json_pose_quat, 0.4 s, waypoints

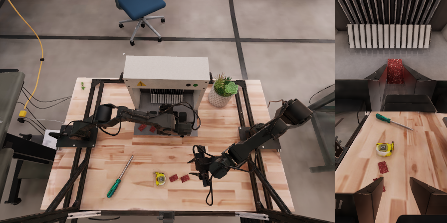R -169 -107 91, -7 76 -65, 99 10 1, 42. L 117 1 103, 77 -2 -64, -3 -100 0, 25. Camera -257 7 932, 41 0 -91, 1 -100 1
{"right": {"position": [-0.169, -0.107, 0.091], "rotation": [0.309, -0.607, -0.675, -0.284], "gripper": 0.042}, "left": {"position": [0.117, 0.001, 0.103], "rotation": [0.007, 0.904, -0.011, 0.426], "gripper": 0.025}}

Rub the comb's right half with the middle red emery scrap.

{"right": {"position": [-0.126, -0.113, 0.113], "rotation": [0.263, -0.707, -0.569, -0.326]}, "left": {"position": [0.115, 0.001, 0.083], "rotation": [0.001, 0.906, 0.000, 0.423], "gripper": 0.000}}
